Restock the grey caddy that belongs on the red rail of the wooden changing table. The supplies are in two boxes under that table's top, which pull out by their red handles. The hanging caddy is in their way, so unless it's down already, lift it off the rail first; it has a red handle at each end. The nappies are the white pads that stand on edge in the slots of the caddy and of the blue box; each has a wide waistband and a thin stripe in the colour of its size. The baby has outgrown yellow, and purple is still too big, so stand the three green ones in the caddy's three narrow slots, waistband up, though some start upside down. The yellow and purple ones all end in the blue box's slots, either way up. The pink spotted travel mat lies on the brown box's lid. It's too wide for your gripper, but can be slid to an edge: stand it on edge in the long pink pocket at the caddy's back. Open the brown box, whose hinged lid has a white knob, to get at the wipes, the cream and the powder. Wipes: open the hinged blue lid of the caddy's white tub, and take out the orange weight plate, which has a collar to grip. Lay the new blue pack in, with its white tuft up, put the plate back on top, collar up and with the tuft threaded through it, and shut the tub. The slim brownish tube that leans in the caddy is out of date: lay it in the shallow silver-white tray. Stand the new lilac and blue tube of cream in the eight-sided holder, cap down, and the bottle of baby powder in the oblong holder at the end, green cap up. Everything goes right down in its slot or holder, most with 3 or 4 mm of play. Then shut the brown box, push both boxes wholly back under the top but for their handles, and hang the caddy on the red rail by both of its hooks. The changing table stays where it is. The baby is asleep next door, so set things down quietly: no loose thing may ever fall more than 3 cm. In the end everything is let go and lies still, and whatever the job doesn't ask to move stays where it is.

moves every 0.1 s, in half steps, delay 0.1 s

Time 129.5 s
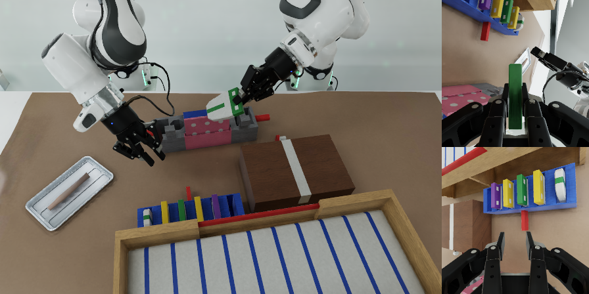C553 R461667367551580470414550486035e407574494 L511644399427557463451418471017e605573522

R466542468493498556500 L533510584525512448490
R472540468493496550500 L531516568520510460490
R472540468493496548500 L541518588523512446490
R470538468494496544500 L547516605523516436490
R470534472496498538500 L555522629517520422490
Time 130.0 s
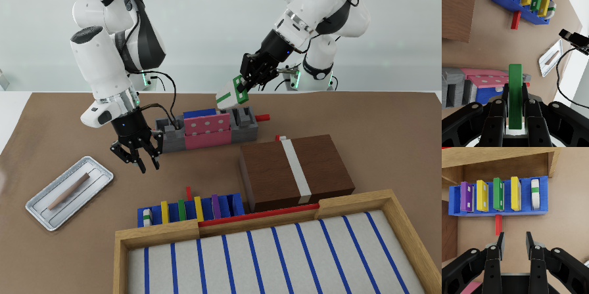C553 R456671362523591465403519484035e408575491 L515645411444579475429439466017e605574531

R472532474498498532500 L560520639507520416490
R476526480500498524500 L557560617489518416490
R476524484502498520500 L551600591473514418490
R478522490504498514500 L543626554467512430490
R478520494504500512500 L542640530465508440490
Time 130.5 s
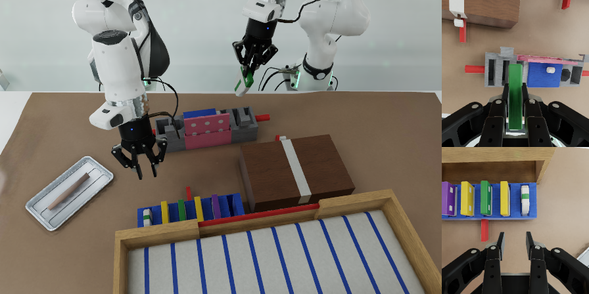C553 R454673359510592461402504483035e408576488 L521652433485596477405479477017e602577543

R478520498506500510500 L538618508472506458490
R480518500506500510500 L536592496480504470490
R480518500506500510500 L532564492488502480490
R480518500506500508500 L526548490492502488490
R484516498504500506500 L520536492494500490490
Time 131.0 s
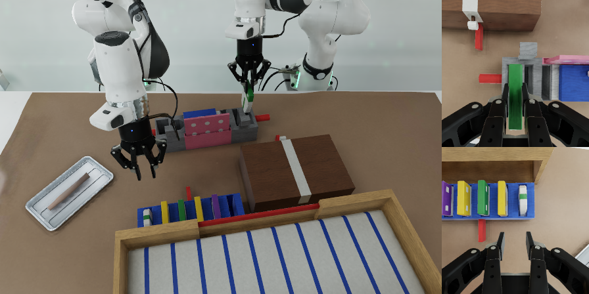C553 R453674358508592462401502483035e408576487 L524670436504594465402497481017e596579548

R490512498 L516532494496500492490
R496506498 L514524494496500492490
L512518494498502492490
L510516494498502492490
L510514494498502492490
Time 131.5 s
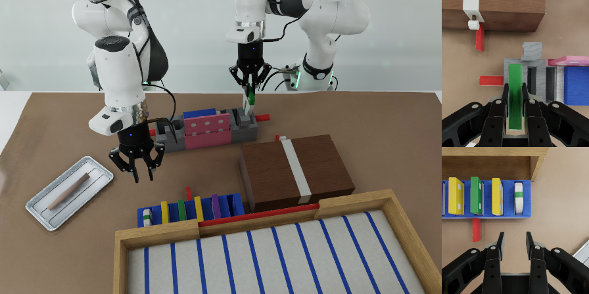C553 R452676358506593463401500483035e408577486 L525673436504593464402497481017e595579548

L510514494498502494490
L510514494498502494490
L508514496
L504510498
L500508500
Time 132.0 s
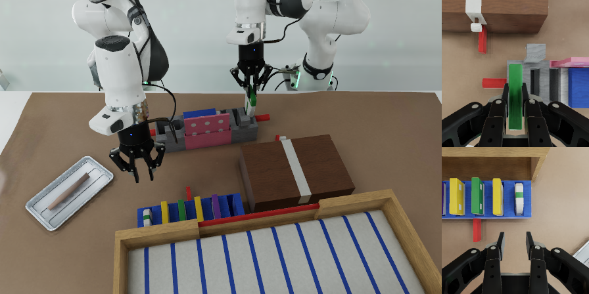C553 R452676358506593463401500483035e408577486 L526675435507593463402500482017e595579548

hold
hold
hold
hold
hold
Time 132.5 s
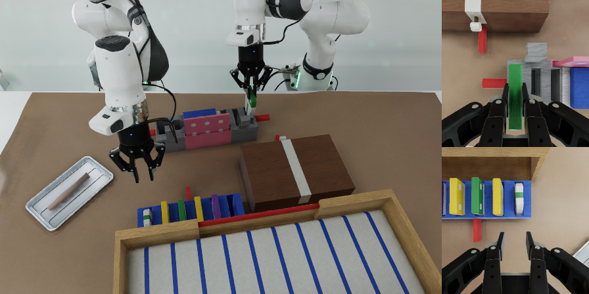C553 R452676358506593463401500483035e408577485 L526675435507593463402500482017e595579547

hold
R498508486 L500502500
R500516468 L500508500
R501530442 L500512500
R505544418 L500518500500500498490
R509544424 L500516500
R513552418 L500514500
R515550422 L500510500
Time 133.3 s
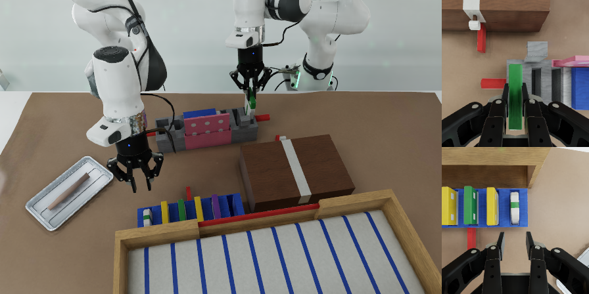C553 R451679351505593463401499484035e408580479 L526677435507593463402500482017e594579546

R515542432 L502508500
R515542440 L502508500
R513540450 L502506500
R512538458 L502506500
R512532466 L502504500
